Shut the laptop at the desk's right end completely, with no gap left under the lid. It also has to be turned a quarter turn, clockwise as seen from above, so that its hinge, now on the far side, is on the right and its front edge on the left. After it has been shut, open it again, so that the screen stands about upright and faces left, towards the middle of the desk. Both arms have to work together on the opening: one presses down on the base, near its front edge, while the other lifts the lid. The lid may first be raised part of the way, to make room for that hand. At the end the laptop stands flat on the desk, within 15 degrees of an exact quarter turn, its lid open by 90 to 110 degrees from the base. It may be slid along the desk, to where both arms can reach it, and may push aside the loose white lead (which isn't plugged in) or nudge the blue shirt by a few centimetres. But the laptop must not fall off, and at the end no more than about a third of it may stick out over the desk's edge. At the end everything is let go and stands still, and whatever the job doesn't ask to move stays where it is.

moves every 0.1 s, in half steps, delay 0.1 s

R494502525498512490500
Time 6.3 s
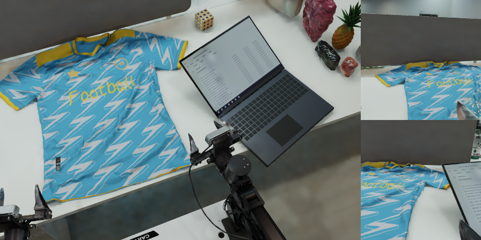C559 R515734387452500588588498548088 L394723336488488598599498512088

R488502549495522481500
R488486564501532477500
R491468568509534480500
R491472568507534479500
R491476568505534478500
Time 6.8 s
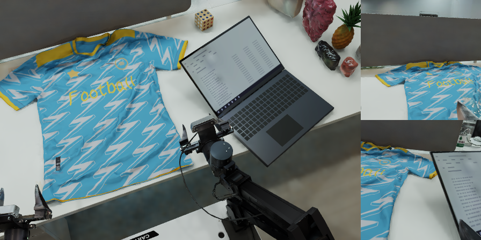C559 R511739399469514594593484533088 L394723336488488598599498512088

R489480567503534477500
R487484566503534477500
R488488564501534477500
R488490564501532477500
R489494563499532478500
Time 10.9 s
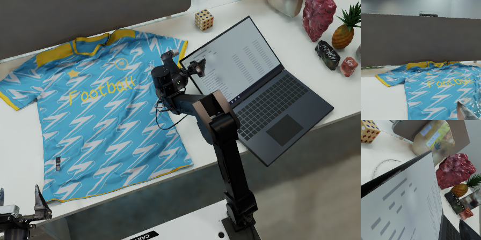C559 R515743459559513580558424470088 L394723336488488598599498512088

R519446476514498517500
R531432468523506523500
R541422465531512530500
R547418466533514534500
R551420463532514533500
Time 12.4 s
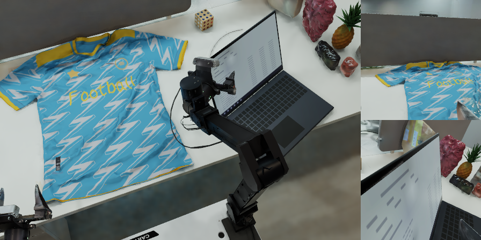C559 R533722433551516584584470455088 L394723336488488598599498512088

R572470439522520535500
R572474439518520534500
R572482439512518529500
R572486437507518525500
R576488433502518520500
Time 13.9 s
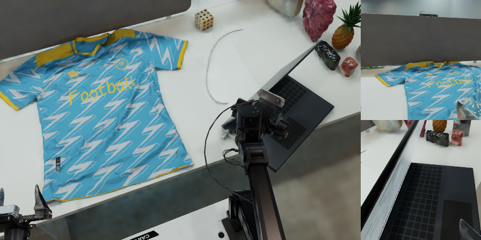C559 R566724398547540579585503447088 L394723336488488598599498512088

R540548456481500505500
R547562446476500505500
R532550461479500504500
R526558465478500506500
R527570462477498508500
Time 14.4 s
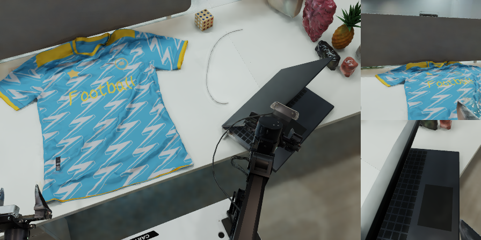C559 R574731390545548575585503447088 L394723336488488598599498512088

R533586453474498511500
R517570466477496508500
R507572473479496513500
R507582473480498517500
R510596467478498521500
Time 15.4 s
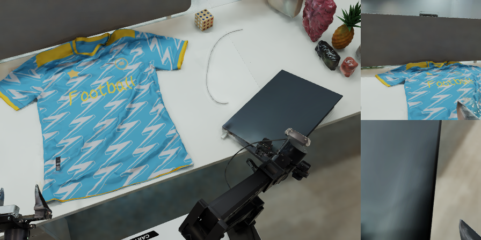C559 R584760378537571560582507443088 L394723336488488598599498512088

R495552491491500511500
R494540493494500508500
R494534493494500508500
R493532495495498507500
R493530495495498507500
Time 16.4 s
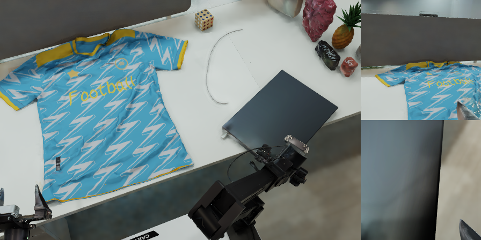C559 R585771378533576557581509441088 L394723336488488598599498512088

R489522491495500507500
R488522486492500508500
R488522486492500508500
R487522486492500508500
R487522486491500505500
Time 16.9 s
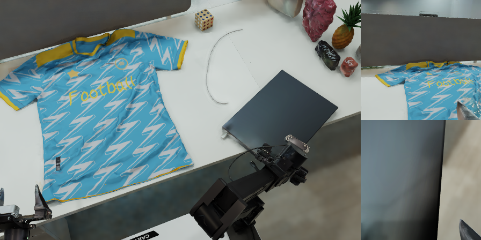C559 R585772378533575558581510442088 L394723336488488598599498512088

R488522486491500505500
R488520486492500508500
R488520486492500508500
R488522486491500507500
R488520486491500505500
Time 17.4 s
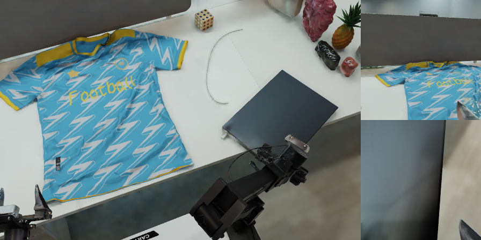C559 R585772378533575558581510442088 L394723336488488598599498512088

R488520486491500505500
R488520486491500505500
R488520486491500505500
R488520486491500505500
R497514477498498521500
R505508467502496536500
R510500467508494543500
R513488475513490540500
R512478488518488538500
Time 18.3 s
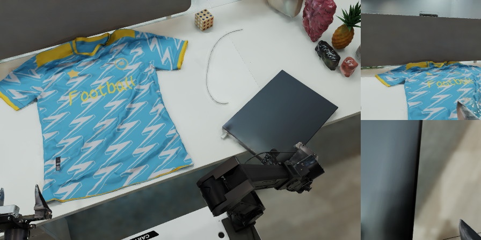C559 R587773372516580558576528441088 L394723336488488598599498512088

R509468499524488536500
R496470509526488537500
R489472515526490537500
R482472521526492537500
R484470523525494539500
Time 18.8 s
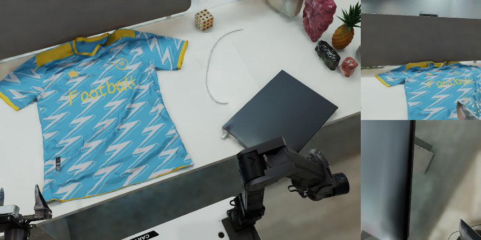C559 R587770370487573567565557450088 L394723336488488598599498512088

R483472525524496536500
R480474526523498532500
R478478532516500518500
R478482536513502505500
R478480536511504500500
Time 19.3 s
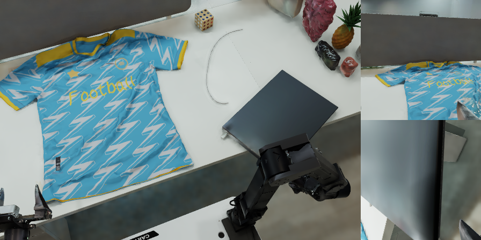C559 R582768374469562572552575458088 L394723336488488598599498512088

R480478533511508500500
R480474531510508502500
R479472530511508505500
R463466536515510511500
R448458545520510515500
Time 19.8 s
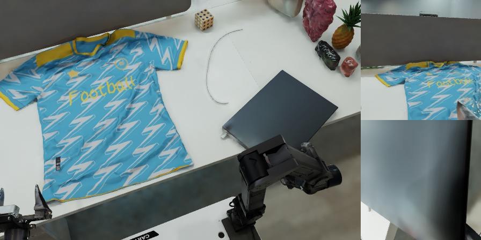C559 R578767378475566571554570454088 L394723336488488598599498512088

R436454553524510519500
R436450558524512519500
R437444567528512516500
R436440573529510514500
R459442561528504512500
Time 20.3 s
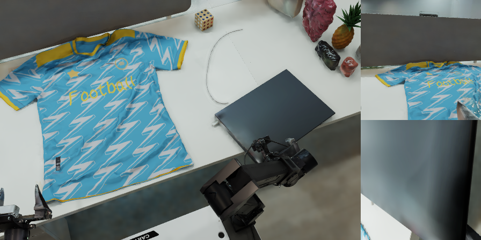C559 R564766384480566573544572446088 L394723336488488598599498512088

R462438564528502510500
R456436573529502504500
R463434567530498502500
R463430571530500502500
R461428581530504500500
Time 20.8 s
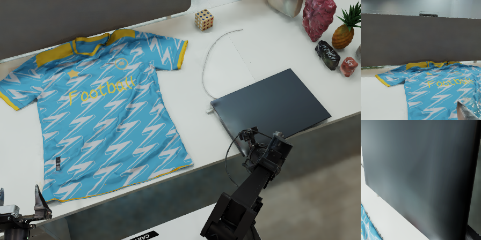C559 R555765392483565574534575443088 L394723336488488598599498512088

R467428573532500501500
R471422579534502501500
R466420590533506499500
R472418581535502500500
R471410588536504502500
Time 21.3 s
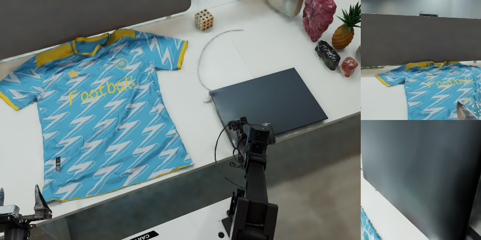C559 R547765400488565575531574440088 L394723336488488598599498512088

R469408600536508502500
R474406591540504502500
R477402595542506503500
R477402601540510502500
R475396611542512503500
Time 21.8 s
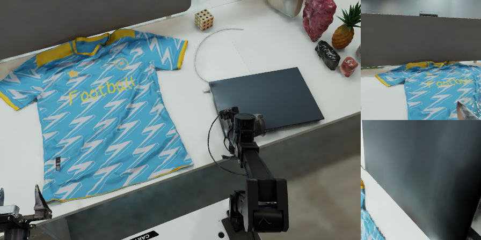C559 R541763410491565575528574439088 L394723336488488598599498512088

R479396611542514505500
R487398601542514505500
R494402591540512504500
R501406581539512501500
R502406577539512501500
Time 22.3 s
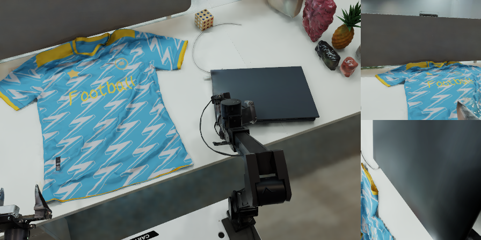C559 R535760422494563577525576440088 L394723336488488598599498512088

R505404565537510500500
R508402558537508500500
R523410523537512500500
R537418494537516500500
R546430474533518499500
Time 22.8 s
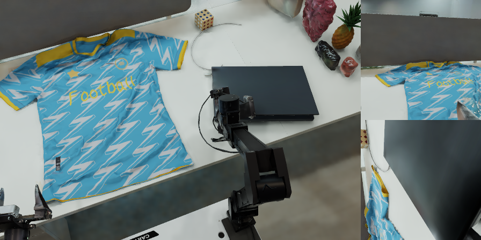C559 R536755424496558581523580444088 L394723336488488598599498512088

R553450468527518498500
R553466462520516498500
R543482460513512499500
R551486476513514499493
R565488491515520500493
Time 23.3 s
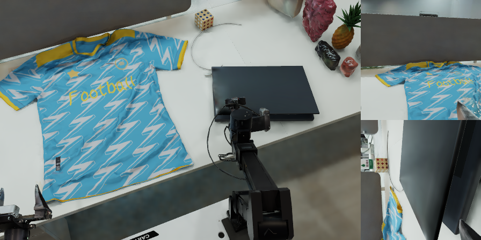C559 R548750414509548587517586452087 L394723336488488598599498512088

R567486500515520500500
R566478504520518500495
R570480504520518500495
R568480505518518499500
R567478507519518497495
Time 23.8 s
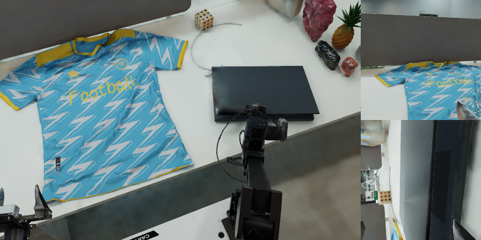C559 R567752411527543586508588454077 L394723336488488598599498512088

R569478506519520495495
R569478506519518495500
R571478511519516495492
R572478515519514497492
R569478516519514495500
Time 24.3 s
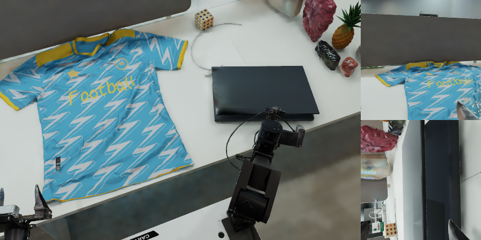C559 R584754409544537582501591458067 L394723336488488598599498512088

R569474521519512495491
R570474523518510494491
R566474524518508494495
R542476518515502495500
R534476517513502495491
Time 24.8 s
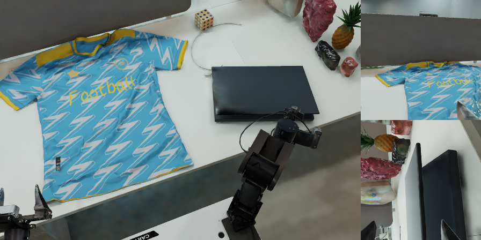C559 R600755411554533577497593463057 L394723336488488598599498512088

R532476518512502497491
R532478518512502497494
R528478516512502497500
R522478516512500497500
R520476515511500494500
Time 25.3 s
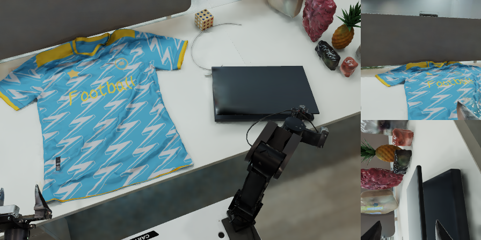C559 R607756413557531576496593465047 L394723336488488598599498512088

R518476514510498496500
R516476513510498496500
R516476513510500496500
R514478513510500496500
R511476511510498496500
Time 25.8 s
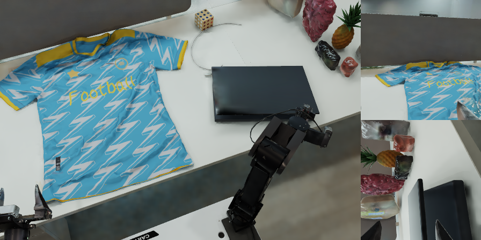C559 R611756414559530575495594466047 L394723336488488598599498512088

R505476509509498495500
R502476510509496495500
R502476510509496495500
R500476511509496495500
R500476511509496495500
R501482507508498497500
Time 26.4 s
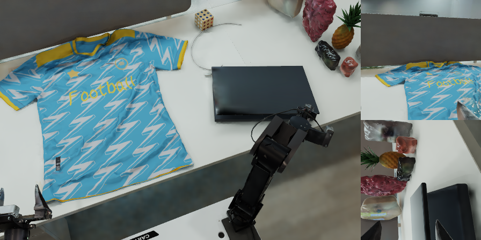C559 R612755414559528575496595468047 L394723336488488598599498512088

R500488504
R499494502
hold
hold
R511502524500494500540
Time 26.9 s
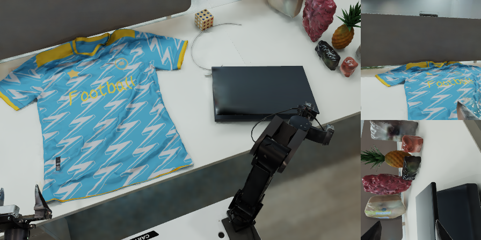C559 R612753415559526577498595470047 L394723336488488598599498512088

R525508548502488501540
R530514558500490500526
R528514557498496499507
R516508535499498497460
R504508510498500499460
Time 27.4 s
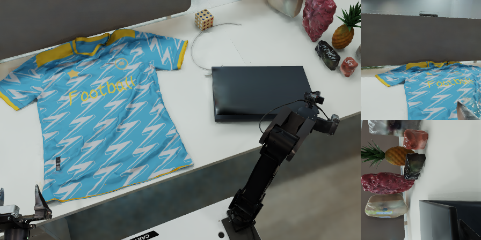C559 R618755426555524580499596472080 L394723336488488598599498512088

R501508498498502499460
R501490503502500496460
R502480505505498493460
R502468510508498491473
R503462512510498491491
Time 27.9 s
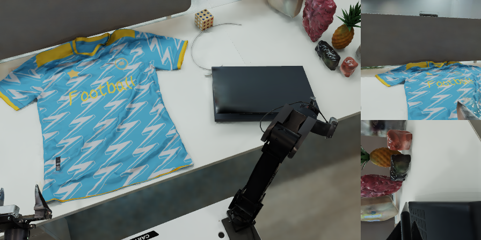C559 R618760424555531578495594466009 L394723336488488598599498512088

R502472510508498492492
R503474508507498494492
R502484505504500495493
R501490503
R501492503
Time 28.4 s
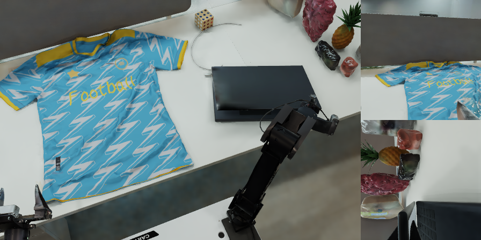C559 R618757426555527579498595469007 L394723336488488598599498512088

R501494503
L523508516495506502490
L548514536492512503490
L557516544491512505494
L533502529498504506500
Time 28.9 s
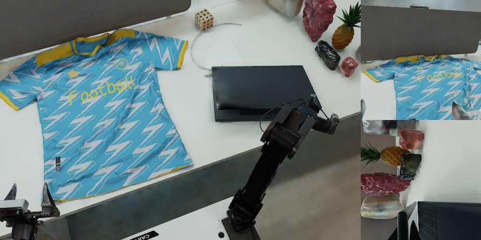C559 R618757426555526579499595469007 L401727340495494600600498505079

L531500529498504506489
L543504536495508507489
L557506544493512506494
L538496529500506504500
R490496487497502501494 L535494530500506504489
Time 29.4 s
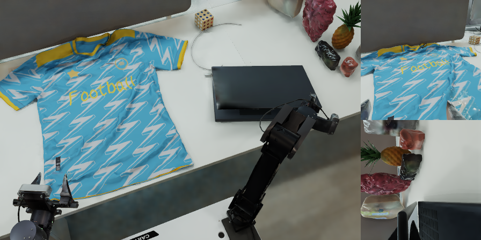C559 R618756426555526579499595469007 L412731349504502600600502496069

R482492475495504502494 L545500537496508505489
R476494464491504505494 L559508545494514504493
R484502471493502506494 L539502532497508503500
R480504470492502508494 L539500532498508504489
R473502462492504508494 L549504538496510505489
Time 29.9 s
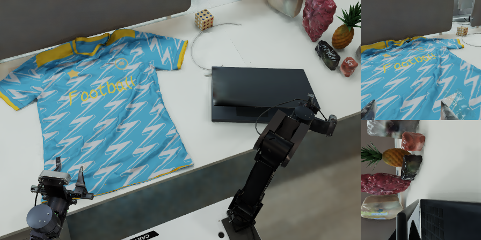C559 R615753422558528577499594466006 L423734357512508599599504488056

R468500454492506509494 L560512543492514503494
R477504466494504508494 L540504528495510502500
R474504465494504508494 L543506527495510502489
R466500457493506510494 L555512534492512503489
R460498450491508511494 L564518538490514504493
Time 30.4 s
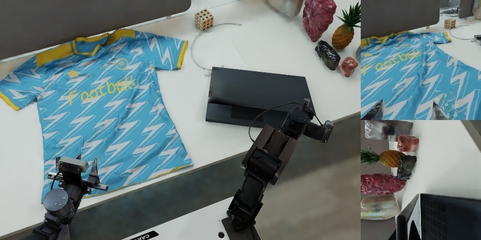C559 R609750413560534573494592462006 L435737365520515597598506479042

R471504466494506508494 L544512525494510504500
R471506466496506509494 L544514523492510503489
R463502460495506511494 L557518531491512505489
R454500454493506512494 L568520533490516504494
R468504469495504511494 L547516522492512503500
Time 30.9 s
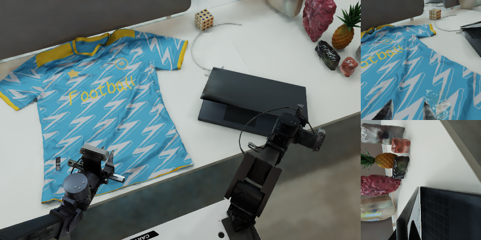C559 R600748404562539568488590459006 L448741373529522593595507469028

R466504473496504509494 L548516520492512503494
R459502468495506511494 L557520524492512503494
R451502462495506513494 L569524527490514504500
R463504474497504512494 L547516518492510503500
R463504475497502512494 L547516518492508503495
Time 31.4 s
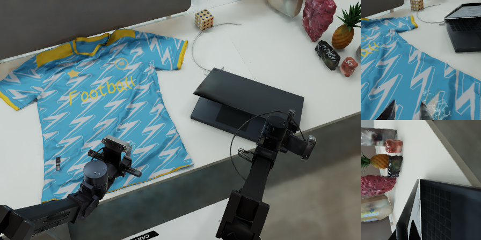C559 R592746397563544564481588457006 L461746379537530588591507460023

R454502474498500514494 L559520521492510503495
R445500470497500516494 L570524523490512504500
R460502481498500514494 L548518516492508503500
R458502482499498517494 L548516514493508501495
R450500479501496518494 L558520518490510502495
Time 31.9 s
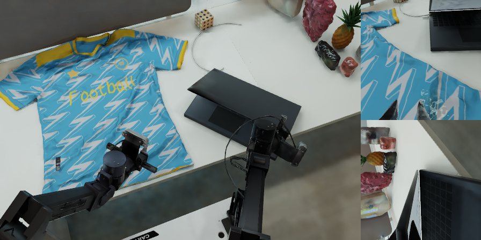C559 R583744391561548563475587457006 L473750384542536584588507453018

R439498474500496520494 L573524518490514502500
R457500484499498517494 L550520510492510503500
R456500486501496518494 L550520510492510503495
R445500485505494519494 L558518516490510502495
R436498482506494522494 L572524515488512502500
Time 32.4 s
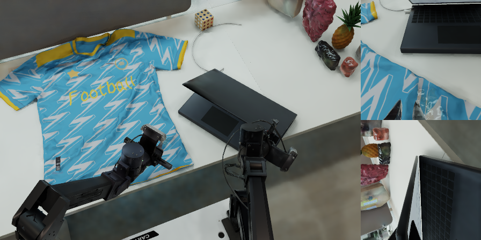C559 R572742386555552565469585458006 L487755388547541578584506446011

R455498489503496519494 L549520508490510502500
R465500491504498517494 L549520508492510503500
R466500492505496515494 L558520516492510503500
R462500492505496515494 L570522514490512502500
R472502495503498514494 L550520506492510503500
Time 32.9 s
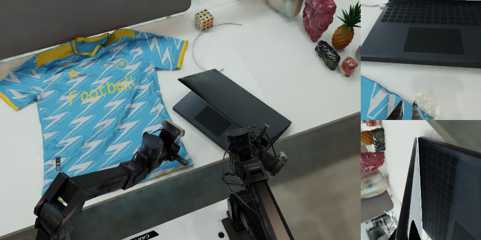C559 R562741383546554570463584460006 L501760392553547571579503439009

R479500498503500512494 L539514506492508503491
R482502497502500510494 L537512509493506501491
R482502497502500510494 L536510507495508502500
R484502497501500509494 L532512503495506502500
R487502499501500507494 L525508502495506502500
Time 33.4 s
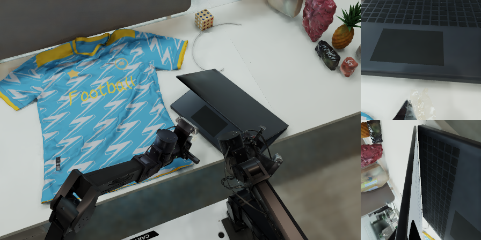C559 R558740382542554573459583462006 L510764394555552565576502435000

R490504498499500506494 L521504502
R492504499 L517502501
R492504499499502506494 L517502501497504501500
R492504499 L517502501
R492504499 L514502502
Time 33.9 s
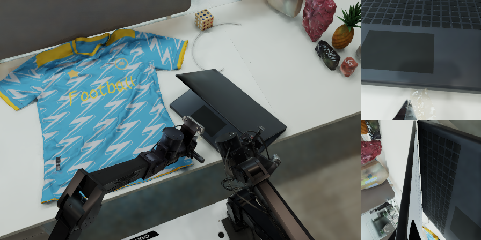C559 R556740382539554574458583463006 L515766395557553563574501433000

R494504499500502504494 L511502500
R496504498 L507498499
R498506499 L503496499
R500506500 L503496499
R500506500 L503496499
